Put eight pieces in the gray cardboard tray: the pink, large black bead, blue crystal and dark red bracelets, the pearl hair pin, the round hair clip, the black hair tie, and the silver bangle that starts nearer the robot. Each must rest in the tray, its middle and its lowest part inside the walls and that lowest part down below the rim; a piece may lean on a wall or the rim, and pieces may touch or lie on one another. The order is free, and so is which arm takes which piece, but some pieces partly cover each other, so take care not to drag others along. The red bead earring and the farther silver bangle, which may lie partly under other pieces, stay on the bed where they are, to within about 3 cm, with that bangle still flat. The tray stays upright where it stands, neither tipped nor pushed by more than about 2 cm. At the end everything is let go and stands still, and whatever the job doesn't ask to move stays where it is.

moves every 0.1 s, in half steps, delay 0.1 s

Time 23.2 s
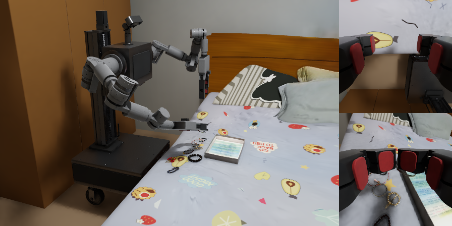C520 R553683678564537567576481438001e442598568 L562661787502600496464497407106e545599835 E500558

R629500490504520526499
R617514492503518525499
R611520494502516523499
R585544498503510518499
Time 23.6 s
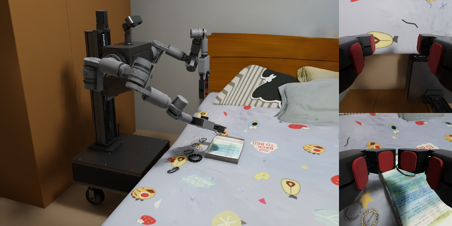C520 R579686675565548558568497427001e461587585 L562661787502600496464497407106e545599835 E500558

R565560501502506512499
R536568504500502506499
R517568506
R508556504
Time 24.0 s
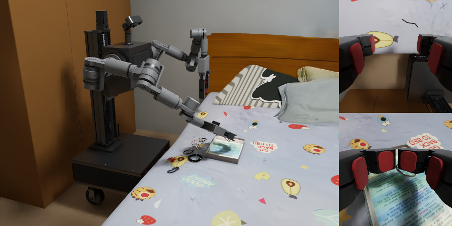C520 R590698674565551557566501425001e469592599 L562661788502600496464497407106e545599836 E500558

R504542505
R503520501
R499506503
hold
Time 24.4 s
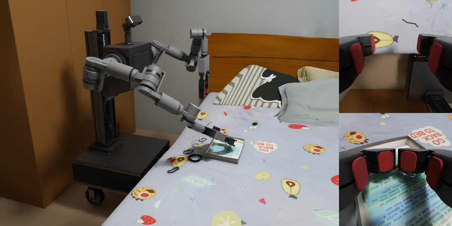C520 R590703674564551557566500425001e470598603 L562661788502600496464497407106e545599836 E500558

hold
R500500500500500500540
R500498500500500500540
R500496500500500500540
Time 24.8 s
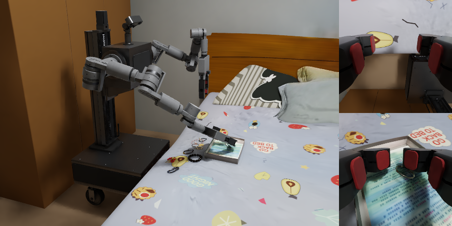C520 R590703674564551557566501425046e470598603 L562661788502600496464497407106e545599836 E500558

R500492500500500500540
R500484500500500500540
R500480500500502500535
R495470498499502498535
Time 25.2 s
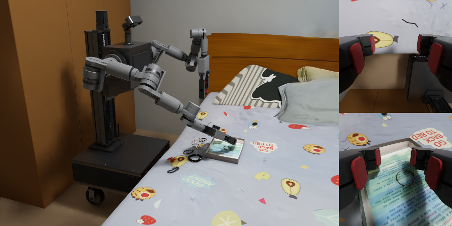C520 R590700675564551557566501425096e469595601 L562661788502600496464497407106e545599836 E500558

R490464495500500500513
R475448490501502497500
R459438488
R430452477505510490500
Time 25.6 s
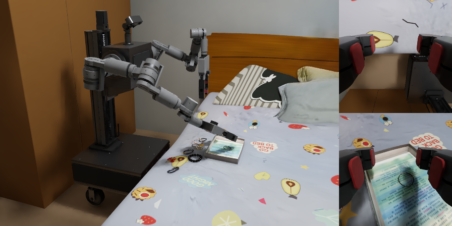C520 R583691675565550557566501425106e463593590 L562661788503600496464497407106e545599836 E500558

R407472468505516483500
R387498459506518483500
R385506453508520480500
R377526449506522481500
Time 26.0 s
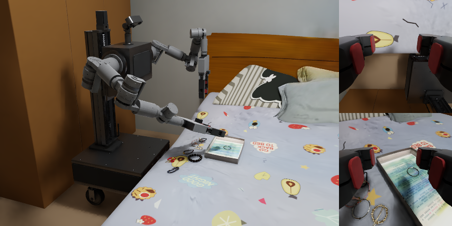C520 R562686671577537552557496418106e434612571 L562661788503600496465497406106e544599836 E500558

R376530452505522483500
R377538460503518486500
R381542465504514488500
R397546474503510490500
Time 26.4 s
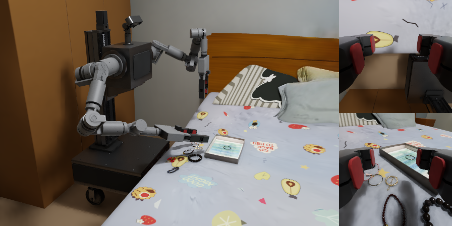C520 R539692662587526542545494411106e393638575 L562661788503600496465497407106e545599836 E500558

R412542481502506493500
R435530486502504495500
R454522491
R478510498
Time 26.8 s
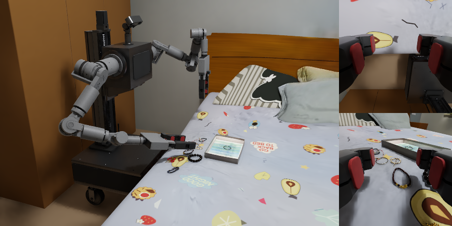C520 R524698658590522539541493409106e372642584 L562661787503600496464497407106e545599836 E500558

R493502498
hold
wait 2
R501506504499502498460e497510514
R504512505501502497460e499514520
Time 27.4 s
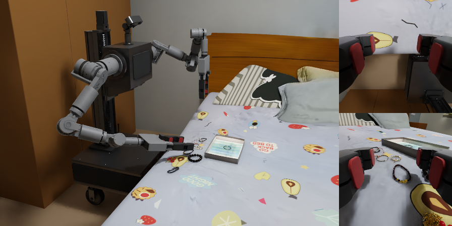C520 R523699658590521539541492409044e370643586 L562661787502600496464497407106e545599835 E500558

R505518507503500497479
R507522508501500497460
R506522511501500497513
R505524509500500496500
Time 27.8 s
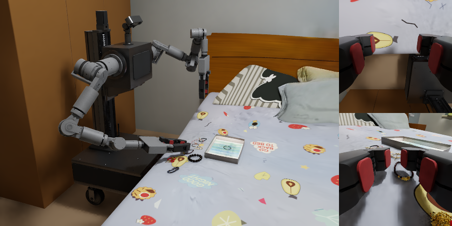C520 R524704659590519538540493409034e371646590 L562661787503600496464497407106e545599835 E500558

R503522503
R503514501502500499515
R502512499
R502512499
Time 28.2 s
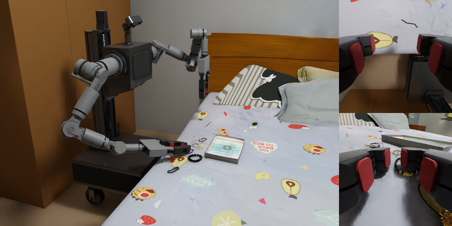C520 R525707660591517538540493409010e372648593 L562661787503600496464497407106e545599835 E500558

R500510500500500500520
R500506500
R500504500500500500478
R499504498500500500470
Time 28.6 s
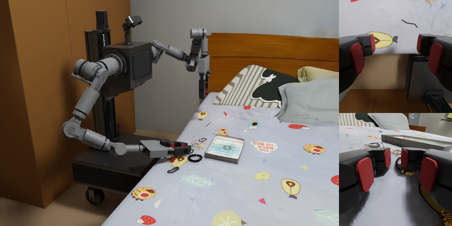C520 R525708660591517539540493409005e373649594 L562661787503600496464497407106e545599835 E500558

hold
hold
hold
hold
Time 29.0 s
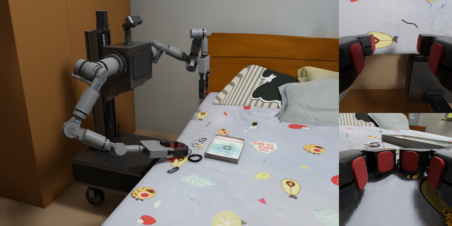C520 R525708660591517539540493409001e373649594 L562661787503600496464497407106e545599835 E500558

hold
R500494500
R500488500
R500476500
R500466500
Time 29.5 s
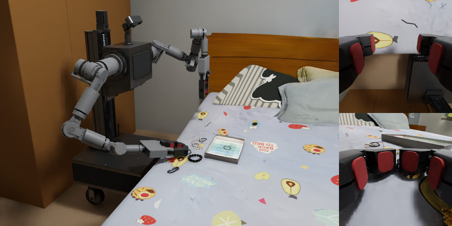C520 R525707660591518538540493409001e372648593 L562661787503600496464497407106e545599835 E500558

R500458500
R499460498
R499476498
R500494500
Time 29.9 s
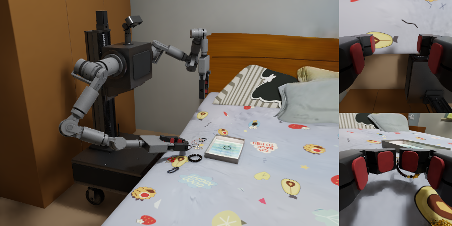C520 R525698660591517539540493409001e371646590 L562661787502600496464497407106e545599835 E500558

hold
hold
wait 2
R506486500497498503500
R515472499496496506500
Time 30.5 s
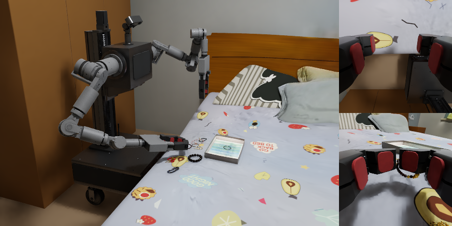C520 R525699660590519539541493409001e374643585 L562661787502600496464497407106e545599835 E500558

R528452496495492510500
R538442492495488515500
R565442484493486515500
R585452481492486518500
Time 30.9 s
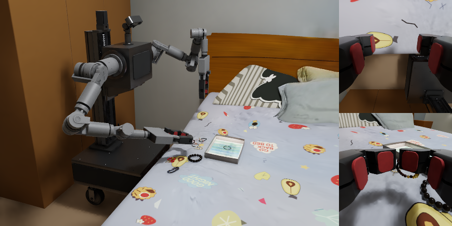C520 R533688660584528546549495413001e391630570 L562661787502600496464497407106e545599835 E500558

R609460476491486516500
R623470475491486516500e704328468
R639478471490486514500e709316509
R646482468490484512500e703318556
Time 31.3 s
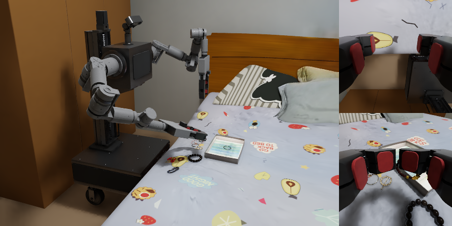C520 R554685657575541552557499418001e426603563 L562661787502600496464497407106e545599835 E500558

R636490476491486510500
R622500490495488510500
R597530497495488510500
R579554500497490508500
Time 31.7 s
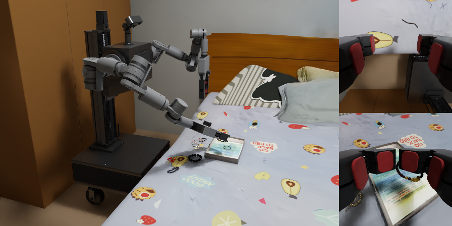C520 R581686651567549555563500423001e456585579 L562661787502600496464497407106e545599836 E500558

R543572505498494505500
R514578508
R502564506
R503546503
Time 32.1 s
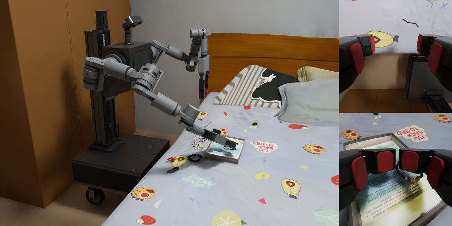C520 R587701652564551557566501425001e465595591 L562661788503600496465497407106e544599836 E500558

R501522504
R500506504
hold
hold
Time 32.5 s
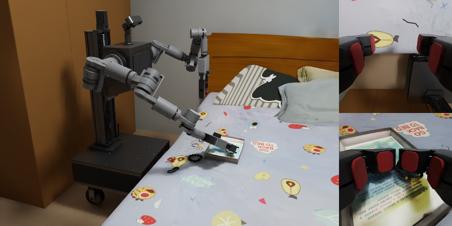C520 R588703652565551557566501424001e466600594 L562661788503600496465497407106e544599836 E500558

hold
hold
R500500500500498500540
R500498500500500500540
R498494501500500500540
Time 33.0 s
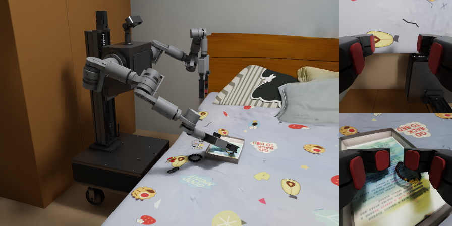C520 R588703652564551557566501425045e466600594 L562661788503600496465497407106e544599836 E500558

R500492500499500498540
R500484500500500500540
R503480497500500500535
R496468501500500500531
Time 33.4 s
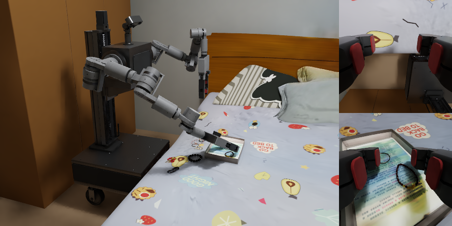C520 R588700653564551557566501425096e465596591 L562661788503600496465497407106e544599836 E500558

R490462502500500500512
R478444504499498498500
R465434509501496497500
R437448519502486499500
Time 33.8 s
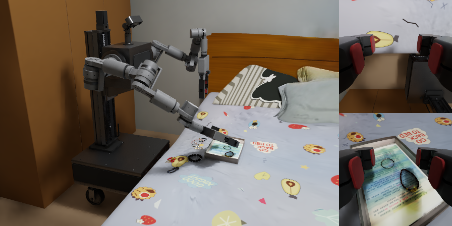C520 R582690655563551559568501426106e463587586 L562661788503600496465497407106e544599836 E500558

R412468528502478499500
R394488537503474497500
R390498536505474496500
R394514535504476499500
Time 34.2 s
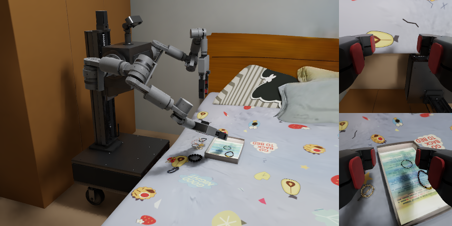C520 R562686662553548570579500439106e457583578 L562661788503600496465497407106e544599836 E500558

R398526536502480499500
R413538530501486497500
R428546524502490499500
R449540517502492499500
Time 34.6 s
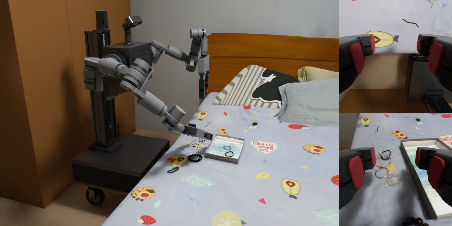C520 R544693669545547576586500449106e453586574 L562661788503600496465497407106e544599836 E500558

R464530511
R481516505
R496504500
hold
